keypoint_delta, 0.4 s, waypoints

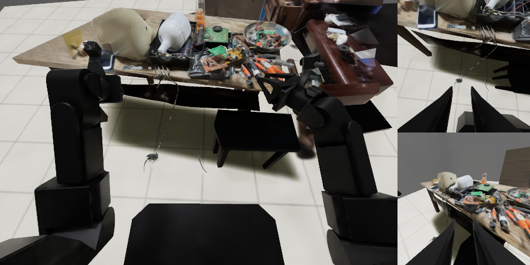R 190 320 363, -60 11 80, 80 7 59, 29. L -247 355 346, -3 77 64, 100 0 5, 31. Base. Camera 475, 0 86 50, 100 0 0

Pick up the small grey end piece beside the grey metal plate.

R499499499500502500500502500 L500501500 B520497500
